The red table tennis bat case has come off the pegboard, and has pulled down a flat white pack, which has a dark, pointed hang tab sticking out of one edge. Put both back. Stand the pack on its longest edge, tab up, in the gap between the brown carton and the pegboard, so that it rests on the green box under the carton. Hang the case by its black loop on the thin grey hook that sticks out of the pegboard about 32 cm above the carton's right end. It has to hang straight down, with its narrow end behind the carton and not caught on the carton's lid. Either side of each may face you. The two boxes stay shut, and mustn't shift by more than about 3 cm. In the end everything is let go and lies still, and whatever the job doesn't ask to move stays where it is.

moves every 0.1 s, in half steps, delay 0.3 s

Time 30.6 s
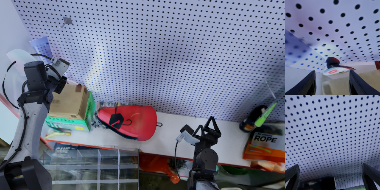C553 R572667341530494595515402489091 L413645384490545589585550484046

L586546461480528503500
L569536468483522502500
L567528467486522502500
L570532465485522503500
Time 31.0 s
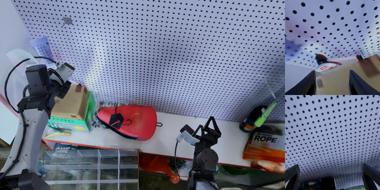C553 R572667341530494595515402489091 L423646378498549587582550473046

L580538459482526504500
L568536466483522502500
L567538467483524502500
L570542465483524502500
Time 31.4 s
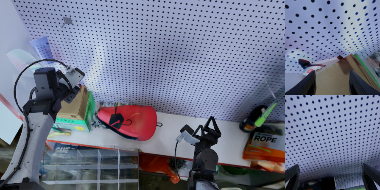C553 R572667341530494595515402489091 L434646373507553585578551462046

L581548461480528503500
L569544468483524502500
L568544470483524502500
L569550468480526503500
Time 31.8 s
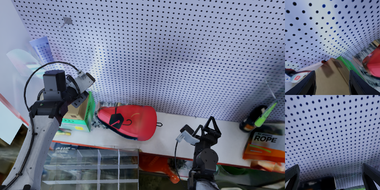C553 R572667341530494595515402489091 L445648368516557580572550451046

L579554465479530505500
L567548472482524504500
L568554474482526504500
L568560477480528503500
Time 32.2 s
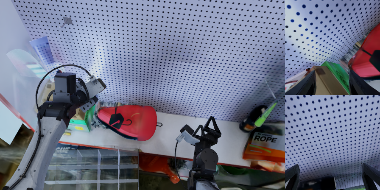C553 R572667341530494595515402489091 L456651364525562575564548440046

L577570477478532504500
L560566484480524503500
L562574490478526504500
L565574491478528504500
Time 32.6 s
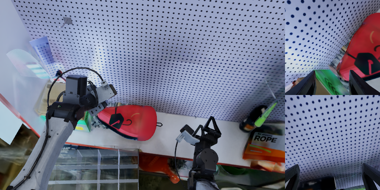C553 R572667341530494595515402489091 L467653360533565568554546430046

L577580491477532506500
L584582490477536506500
L585584488477538506500
L581582488477536506500
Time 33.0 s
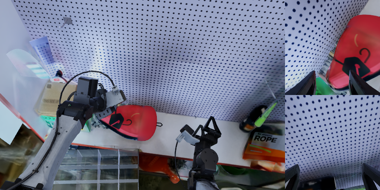C553 R572667341530494595515402489091 L476660359540570559543542420046

L581582488477536506500
L583584485475536505500
L581584484475536505500
L579586483474536507500
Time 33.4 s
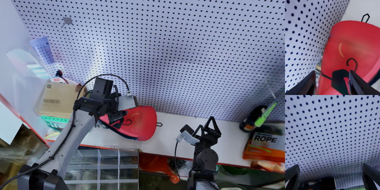C553 R572667341530494595515402489091 L489668358547575546527537411046

L578588480474536507500
L576590479474536507500
L552576478477528506500
L544574480477524506500
